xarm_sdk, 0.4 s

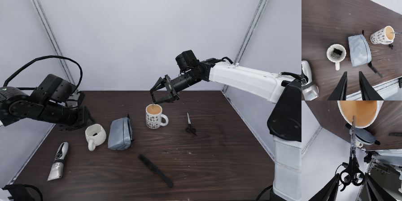R 356 -15 243, -6 86 -50, -84 -32 -44, 54. L 255 247 188, 48 -28 -83, 2 -94 33, 23. Camera -87 6 578, 78 0 -63, 0 -100 0
right.set_servo_cartesian([356.1, -14.6, 242.9, -138.3, 48.1, -35.6])
right.set_gripper_position(508)
left.set_servo_cartesian([254.9, 246.7, 188.3, 158.3, -26.7, 11.2])
left.set_gripper_position(218)

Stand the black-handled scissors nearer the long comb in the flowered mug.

right.set_servo_cartesian([372.4, -9.8, 177.8, -142.2, 50.5, -38.3])
right.set_gripper_position(446)
left.set_servo_cartesian([254.9, 246.7, 188.4, 158.2, -26.7, 11.2])
left.set_gripper_position(216)
